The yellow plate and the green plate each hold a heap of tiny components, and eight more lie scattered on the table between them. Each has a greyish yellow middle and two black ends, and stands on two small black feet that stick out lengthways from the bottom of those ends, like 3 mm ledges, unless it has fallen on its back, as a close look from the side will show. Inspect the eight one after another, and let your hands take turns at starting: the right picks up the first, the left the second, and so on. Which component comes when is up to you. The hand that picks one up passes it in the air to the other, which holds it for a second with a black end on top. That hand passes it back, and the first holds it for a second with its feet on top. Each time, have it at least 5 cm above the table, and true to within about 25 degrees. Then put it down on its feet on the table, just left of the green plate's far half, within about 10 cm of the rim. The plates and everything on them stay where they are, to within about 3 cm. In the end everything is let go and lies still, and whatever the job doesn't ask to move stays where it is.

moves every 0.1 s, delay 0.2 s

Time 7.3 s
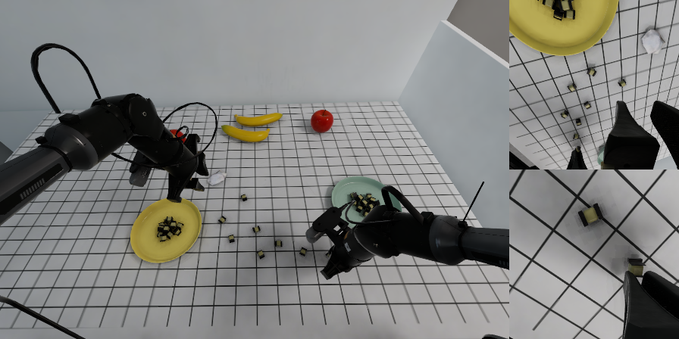C551 R542639294488598516576499565012 L468604324523596519519477595030

R415472556535477529490
R411475554532476531490
R410475550528476534490
R409473546525475537490
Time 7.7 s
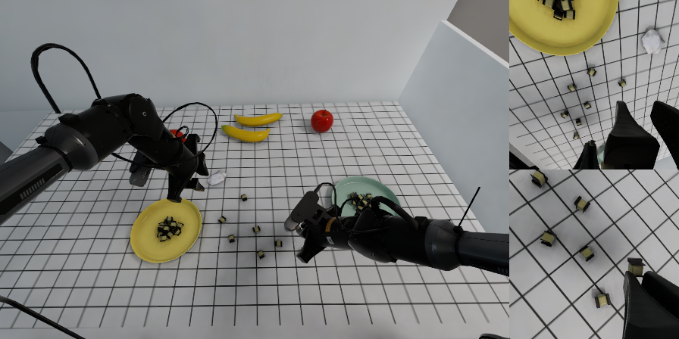C551 R514631313451575543556490582012 L468604324523596519519477595030

R410470543522474541490
R412468540520472544490
R426470531518473542490
R440472523516475538490
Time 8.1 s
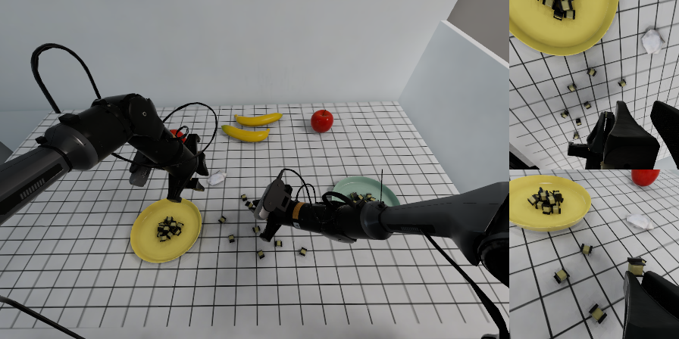C551 R488627325417542538537490592012 L468604324523596519519477595030

R463477513511483527490 L501503505498500501510
R480481508507490517490 L502505510495500501510
R492485505504495509490 L504515515493501502505
R497487505503498505490 L505523518491501503500
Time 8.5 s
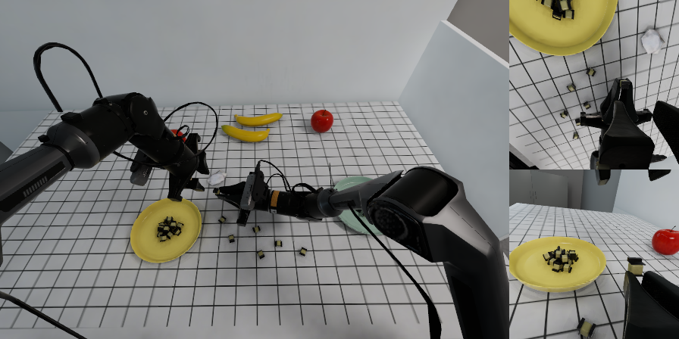C551 R472623330402509520519488597012 L469605325522596517519478596039

R499489505502500504490 L504521512494500502500
R500490505502500503490 L502516506497500501500
R500490505502501503490 L501507501
R500490505502501503490 L500503501
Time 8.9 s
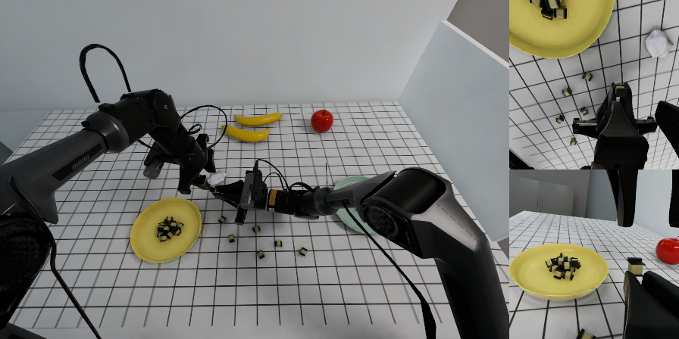C551 R471622330402506518517488598012 L470612330520597509520487597040

R501492504 L500502500
R501493504 L500502500
R501495503 L500502500
R500497502 L500502500
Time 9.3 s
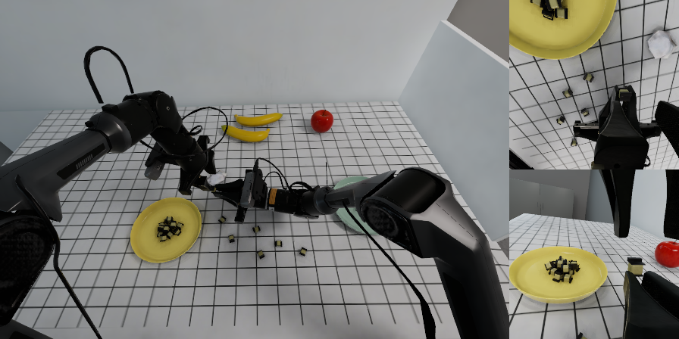C551 R471621330402504518517487598012 L470612330520597509520487597040

R500497501
R500498501
hold
hold
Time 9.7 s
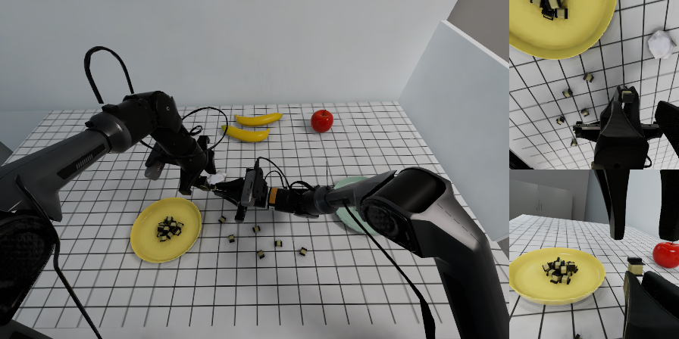C551 R471621331402504519518487598012 L470612330520597509520487597040

hold
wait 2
L501506500
L503513500
L503514499
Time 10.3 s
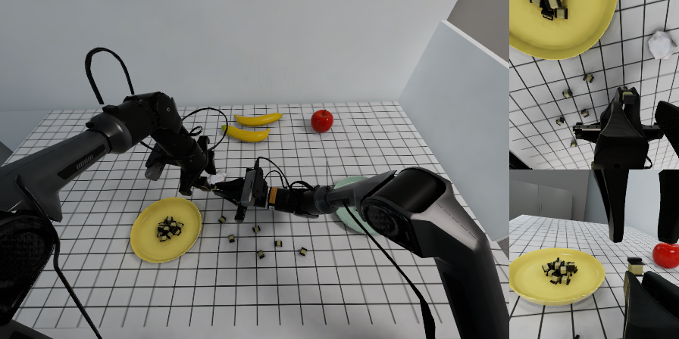C551 R471621331402504519518487598012 L470613330520597509520487597040

L503513499
L503508500
L502503500
L502501500
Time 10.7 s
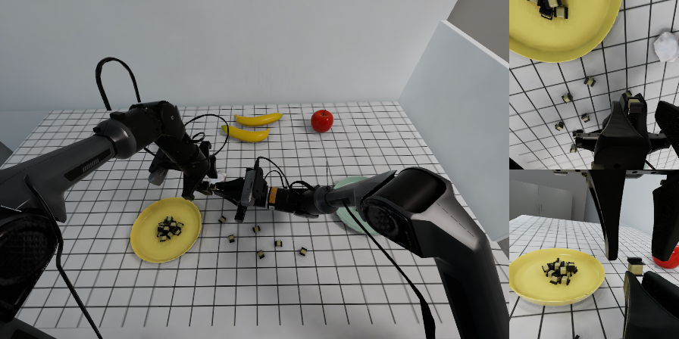C551 R471620331402504519518487597012 L470617330520598509519487597040

L502500500
L502500500
L502500500
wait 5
L500500500500500500460
